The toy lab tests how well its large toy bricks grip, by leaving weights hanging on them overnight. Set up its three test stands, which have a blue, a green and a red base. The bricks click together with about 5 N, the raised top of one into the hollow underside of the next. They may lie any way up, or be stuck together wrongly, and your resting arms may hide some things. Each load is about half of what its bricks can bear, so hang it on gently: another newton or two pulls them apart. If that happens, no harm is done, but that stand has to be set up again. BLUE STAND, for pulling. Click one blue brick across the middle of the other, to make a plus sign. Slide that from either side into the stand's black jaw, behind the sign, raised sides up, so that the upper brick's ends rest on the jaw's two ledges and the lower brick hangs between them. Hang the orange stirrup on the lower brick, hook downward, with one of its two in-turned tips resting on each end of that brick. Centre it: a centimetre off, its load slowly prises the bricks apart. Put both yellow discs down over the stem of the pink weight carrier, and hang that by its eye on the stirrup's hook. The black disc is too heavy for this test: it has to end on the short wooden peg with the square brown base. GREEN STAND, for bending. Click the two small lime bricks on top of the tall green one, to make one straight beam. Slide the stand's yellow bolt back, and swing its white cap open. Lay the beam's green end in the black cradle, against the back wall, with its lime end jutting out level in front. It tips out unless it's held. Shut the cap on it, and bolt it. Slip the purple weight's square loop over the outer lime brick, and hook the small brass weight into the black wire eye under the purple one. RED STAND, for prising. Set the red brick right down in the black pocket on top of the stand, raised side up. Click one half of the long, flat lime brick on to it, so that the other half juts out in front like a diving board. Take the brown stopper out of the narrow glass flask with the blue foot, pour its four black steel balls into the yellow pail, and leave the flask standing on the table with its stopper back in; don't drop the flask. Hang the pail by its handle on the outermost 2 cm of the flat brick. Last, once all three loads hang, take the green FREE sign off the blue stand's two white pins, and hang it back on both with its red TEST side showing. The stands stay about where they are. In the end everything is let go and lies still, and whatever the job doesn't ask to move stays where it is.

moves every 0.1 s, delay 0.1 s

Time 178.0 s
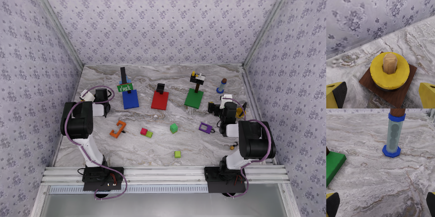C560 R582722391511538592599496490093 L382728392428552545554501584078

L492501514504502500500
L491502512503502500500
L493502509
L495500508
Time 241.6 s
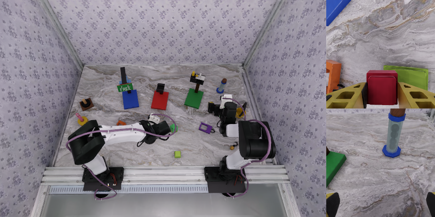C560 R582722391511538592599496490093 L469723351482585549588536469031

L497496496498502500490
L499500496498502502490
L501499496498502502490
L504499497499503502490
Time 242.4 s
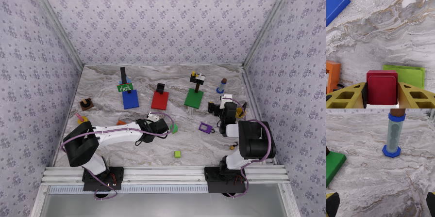C560 R582722391511538592599496490093 L470723350484586548588534467031

L502496499
L502496499
L502496499
L502496499
L502497499
L502497499
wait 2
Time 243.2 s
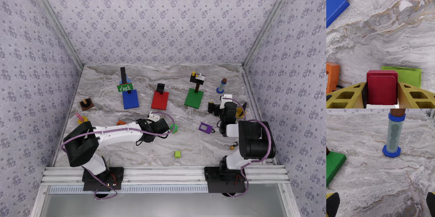C560 R582722391511538592599496490093 L471722350485586549588534467031

L498499499
L498499499
L498499499
L498499499
L498499499
L498500499
L498500499
L498500499
L498500498
L498500498
L497500498
L497500499
L497500499
L497500499
L495496498
L492493497
L491480496
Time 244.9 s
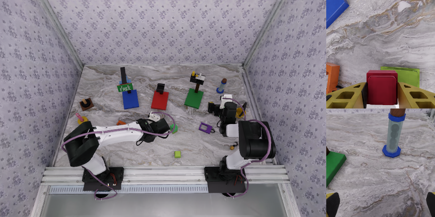C560 R582722391511538592599496490093 L471722350485586549588534466031

L492468496
L495464503498497500490
L495467509497495499490
L501474516495492497490
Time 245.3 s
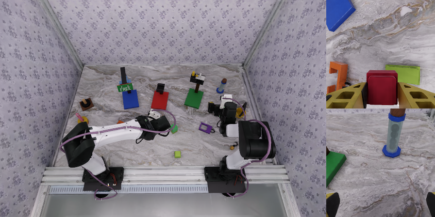C560 R582722391511538592599496490093 L473713351486587548588533466031

L505481520494491495490
L511486525493490493490
L514489525493490492490
L513489528493490490490
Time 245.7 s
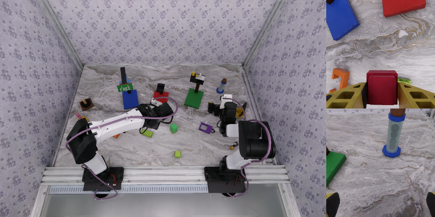C560 R582722391511538592599496490093 L478706360489589544593525473031

L513489529493489489490
L512490530494489489490
L511491531494490490490
L510494532494491491490
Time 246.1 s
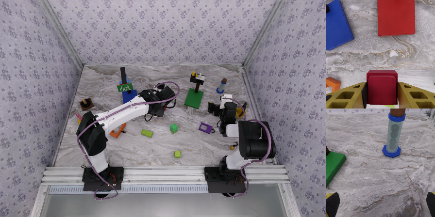C560 R582722391511538592599496490093 L483702370494591540597515480031

L508495533494491491490
L506498535495492492490
L504500536495493493490
L502504537495495495490
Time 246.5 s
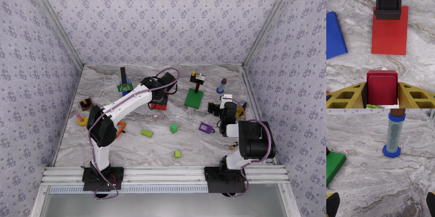C560 R582722391511538592599496490093 L488699382500593537599506486031

L501506537496496496490
L498510537496498497490
L496512537496499498490
L494515537497500499490
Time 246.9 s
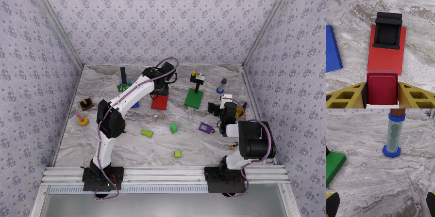C560 R582722391511538592599496490093 L490700396503593536600501491031

L492517537497500500490
L491519534497501500490
L490519533497501500490
L489517527497501500490
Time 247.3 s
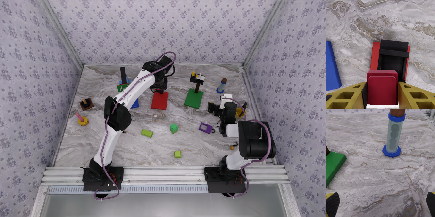C560 R582722391511538592599496490093 L488705408503594535600500491031

L490515523
L495507518500502498490
L500500516503502496490
L510488504504504495490
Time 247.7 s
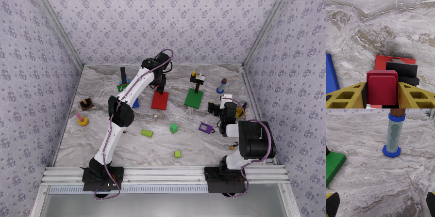C560 R582722391511538592599496490093 L487707414503594535600500490031

L520477497506505494490
L518478497506504494490
L514479499506503495490
L510479501506502495490
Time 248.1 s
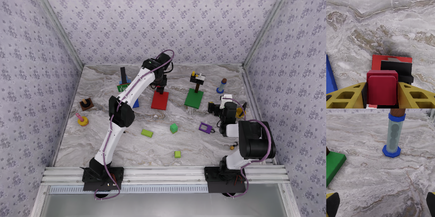C560 R582722391511538592599496490093 L490707413505594535599500487031

L505479503506501495490
L503479504506501495490
L503479504505501495490
L503479503505501495490
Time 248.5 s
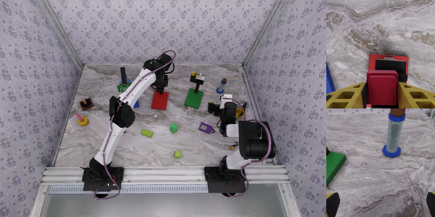C560 R582722391511538592599496490093 L491707413505593535599499487031

L503478503505501495490
L503479503505501495490
L503479503505500495490
L503478503505500495490
L503478503505500495490
L503478503505500495490
L503478503505500495490
L503478503505500495490
L503479503505500495490
L503481504505500495490
L502488504504500496490
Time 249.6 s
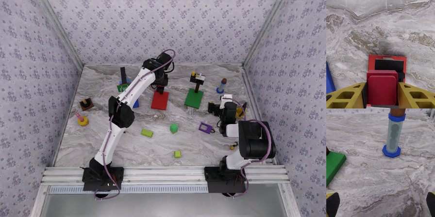C560 R582722391511538592599496490093 L491703413508592538599497486031

L501497503
L500504502
L500506502
L500505502
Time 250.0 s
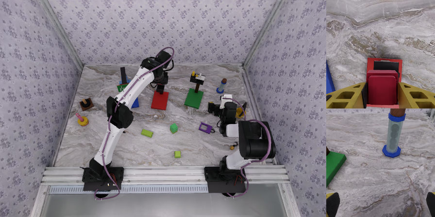C560 R582722391511538592599496490093 L492701414510591540599496486031

L499504502
L499504502
L499504502
L500504502
L500504502
L499504502
L499504502
L499504502
L500504502
L500504502
L499504502
L499504502
L499504502
L500505502
L499504502
L499504502
L499504502
L500504501
L500504502
L499504502
L499504502
L499504502
L499505502
L500504501
L500504501
L500503501
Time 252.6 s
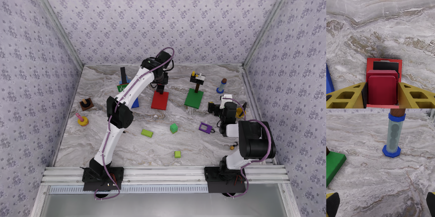C560 R582722391511538592599496490093 L492701414510591540599495486031

L499503501
L499503501
L499503501
hold
hold
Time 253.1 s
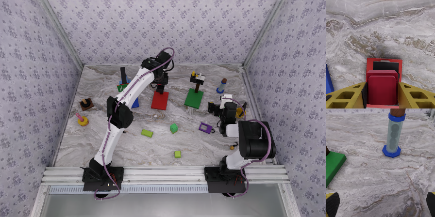C560 R582722391511538592599496490093 L492702414510591540599496486031

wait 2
L501503498499502500490
L503504495499504501490
L504503494499506501490
L503501497500505500490
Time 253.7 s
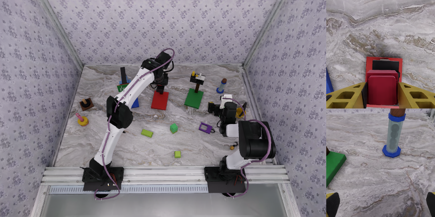C560 R582722391511538592599496490093 L492703413510592538599496485031

L503499499501503500490
L503498500
L502498500
hold
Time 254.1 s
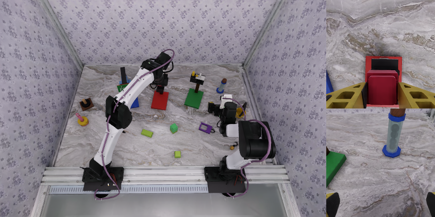C560 R582722391511538592599496490093 L492703413511592538598496483031

L502499499
hold
hold
hold
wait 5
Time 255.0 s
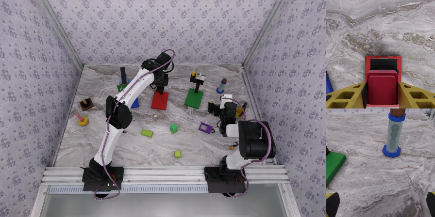C560 R582722391511538592599496490093 L492703412511592538598496482031

L499502499499500500490
L499505497498500501490
L499506496
L499506496
L499505497
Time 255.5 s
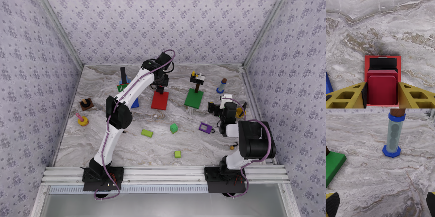C560 R582722391511538592599496490093 L492704412510592537598496481031

L500502499
hold
hold
hold
L500502499
hold
hold
L500502499
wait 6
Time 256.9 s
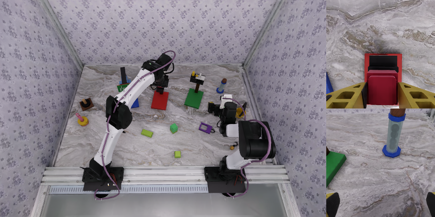C560 R582722391511538592599496490093 L492705411510593537598497481031

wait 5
L500502498
L500504497500501499490
L500505496
L501504498
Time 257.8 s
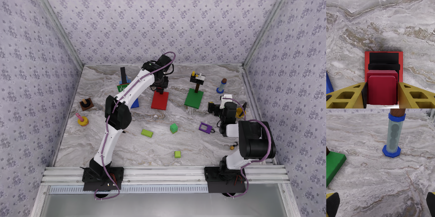C560 R582722391511538592599496490093 L492706410510593536598497481031

L502504500
L502506499
L502508499
L502510498
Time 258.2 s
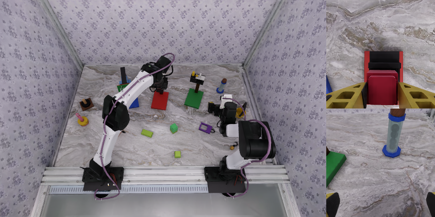C560 R582722391511538592599496490093 L492707410511592537598496481031

L502511499
L502510499
L501509499
L501510499
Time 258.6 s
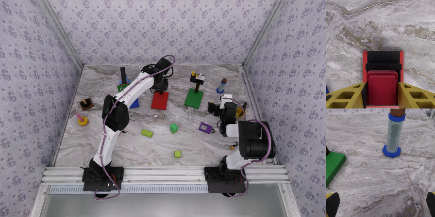C560 R582722391511538592599496490093 L492709410511592537598496481031

L500508499
L500505499
L500505499
L500505499
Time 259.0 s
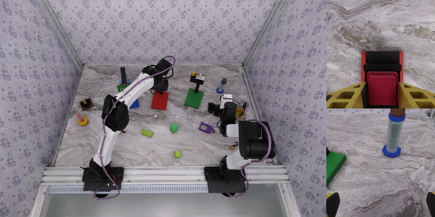C560 R582722391511538592599496490093 L492710410512592538598496480031

L500505499
L500505499
L500505499
L500505499
L500505499
L500504499
L500504499
L499504499
L499504499
L500504499
L499504499
L499504499
L499504499
L499504499
L499504499
L499504499
L499504499
L499504499
L499504499
L499504499
L499504499
L499502500
L499500500500500500490
L499500500500500500522
L499500500500500500522
L499500500500500500514
L500498501
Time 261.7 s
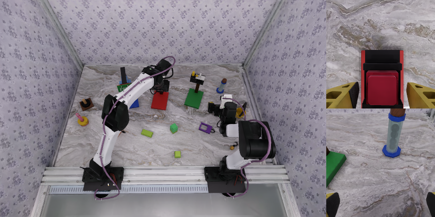C560 R582722391511538592599496490093 L492711409512592537598496480051

L500498501
L500498501
L500498501
L500498501
L500498502
L500498501
L500498501
L500498501
L500498501
L500498501
L500498501
L500498501
L500498501
L500498501
L500498501
L500498501
L500498501
L500498501
L500498501
L500498501
L500498501
L500498501
L500498501
L500498501
L500498501
L500498501
L500498501
L500498501
L500498501
L498495499
L497493497499500501500
L496480491
L495467485
L496460481500501500500
L497459477
